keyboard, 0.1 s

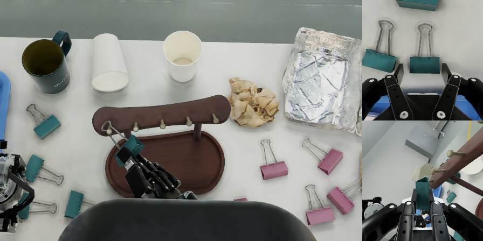R -88 948 292, -66 2 75, 38 87 31, 20. L -313 1131 252, -1 100 1, -8 1 -100, 68. Camera 1149, 0 94 35, 100 0 0

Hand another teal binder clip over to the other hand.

R> x20
